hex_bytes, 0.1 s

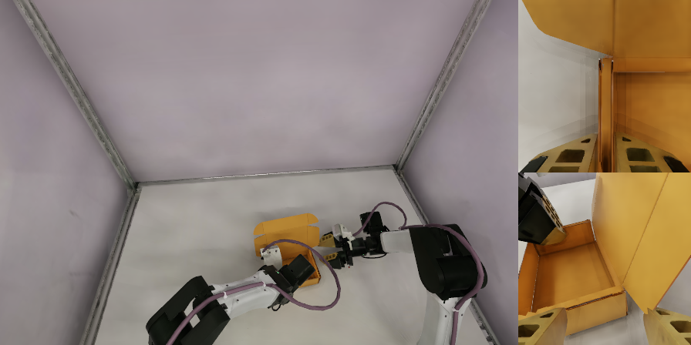R 179 827 409, -96 26 2, 5 12 99, 48. L 13 849 340, -12 83 55, 98 0 21, 7. Camera 884, -2 73 68, 100 3 0

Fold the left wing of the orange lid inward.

8087E17F98008008007CC800800800800800800F13
